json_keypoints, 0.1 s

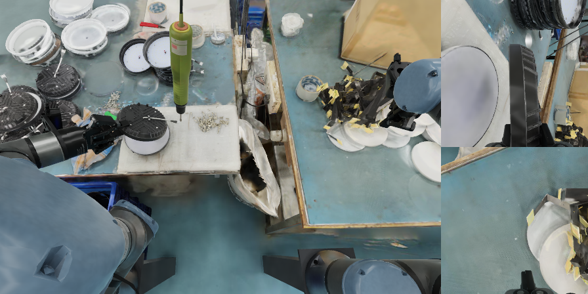R 384 -448 200, 0 0 -100, 94 -34 0, 0. L 417 282 139, 56 -67 -48, 30 -37 88, 28. Camera 86 14 718, 41 -2 -91, -2 -100 1
{"right": {"points": [384.5, -447.6, 319.8, 374.5, -444.6, 199.8, 393.3, -451.5, 199.7]}, "left": {"points": [349.0, 363.2, 196.4, 424.0, 273.3, 160.4, 409.6, 291.4, 117.9]}}

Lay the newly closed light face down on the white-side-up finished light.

{"right": {"points": [384.5, -447.6, 319.8, 374.5, -444.6, 199.8, 393.5, -451.5, 199.8]}, "left": {"points": [350.8, 363.2, 195.1, 422.2, 278.6, 147.8, 416.2, 285.7, 130.1]}}
